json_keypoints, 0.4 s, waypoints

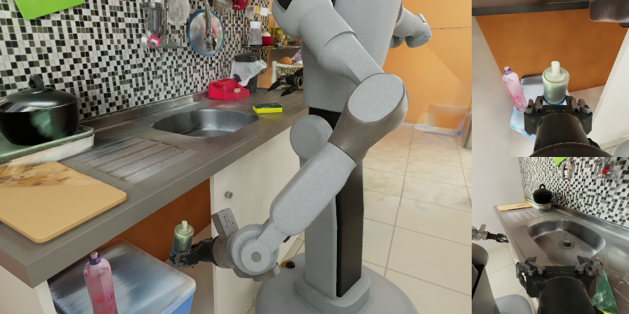R 291 -47 96, 30 83 -47, 95 -32 3, 101. L 79 550 -231, 86 10 -50, 8 -99 -6, 56. Camera -511 885 304, 69 -62 -37, -67 -74 0
{"right": {"points": [255.0, -146.5, 152.4, 233.5, -27.2, 94.3, 348.3, -66.3, 98.1]}, "left": {"points": [-24.8, 538.1, -171.7, 81.6, 512.5, -233.8, 75.6, 587.8, -229.1]}}

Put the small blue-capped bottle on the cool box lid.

{"right": {"points": [263.4, -216.4, 148.0, 251.6, -98.3, 84.6, 362.2, -149.1, 86.2]}, "left": {"points": [91.2, 563.3, -271.4, 184.0, 594.1, -343.1, 167.7, 624.7, -342.7]}}
